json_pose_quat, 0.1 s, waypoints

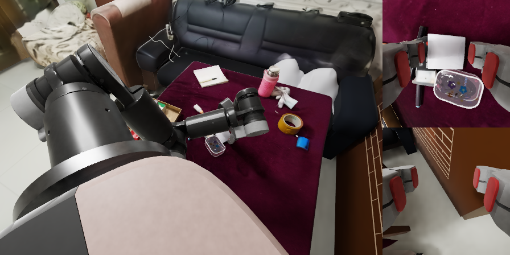R 538 -417 40, 75 -1 -66, -1 -100 1, 106. L 471 434 43, 22 31 -93, 4 -95 -30, 86. Base. Head 58 52. Camera 42 66 776, 33 52 -79, 85 -53 0
{"right": {"position": [0.538, -0.417, 0.040], "rotation": [0.006, 0.911, -0.003, 0.411], "gripper": 0.106}, "left": {"position": [0.471, 0.434, 0.043], "rotation": [0.156, -0.981, -0.004, -0.114], "gripper": 0.086}, "base": [0.000, 0.000, 0.000], "head": [1.013, 0.906]}

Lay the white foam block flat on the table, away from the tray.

{"right": {"rotation": [0.007, 0.911, -0.003, 0.412]}, "left": {"position": [0.469, 0.435, 0.039], "rotation": [0.160, -0.981, -0.011, -0.113]}, "head": [1.002, 0.906]}
